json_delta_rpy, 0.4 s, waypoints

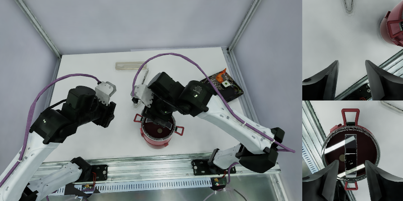R 170 -34 265, 19 49 -85, 94 -35 0, 49. L 200 159 250, 56 -40 -72, -59 -81 -1, 49. Camera -86 -7 876, 47 -2 -88, -5 -100 -1

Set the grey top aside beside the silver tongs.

{"right": {"position": {"x": -2.0, "y": -3.6, "z": 4.0}, "rotation": {"roll": -0.3, "pitch": 0.6, "yaw": 0.0}}, "left": {"position": {"x": -0.1, "y": -0.3, "z": 0.0}, "rotation": {"roll": -0.1, "pitch": 0.1, "yaw": 0.0}}}
